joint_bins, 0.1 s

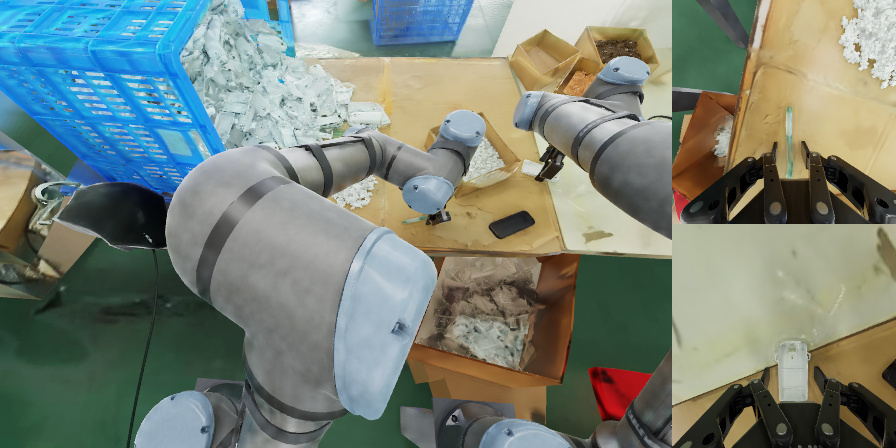R joints -101 -131 -82 -58 90 102, 672 -510 14, 0 0 -100, -92 38 0, 72. L joints -119 -124 -93 -53 90 -136, 504 -180 19, -1 -1 -100, 96 30 -1, 40. Camera 74 2 754, 47 7 -88, 7 -100 -4

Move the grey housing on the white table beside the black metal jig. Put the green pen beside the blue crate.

128 128 128 128 128 128 208 128 128 128 128 128 128 116
